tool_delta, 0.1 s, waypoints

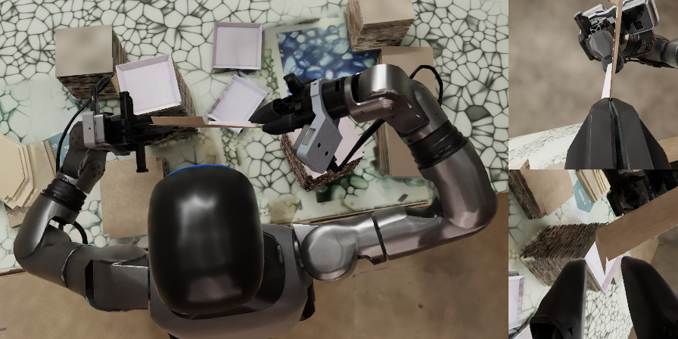R 12 634 231, -83 55 -8, -55 -79 26, 20. L -121 672 238, 88 -48 -4, 7 22 -97, 0. Camera 948, 0 97 25, 100 0 0

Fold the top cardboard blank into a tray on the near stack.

R477495461481499493501 L501470513491482532500
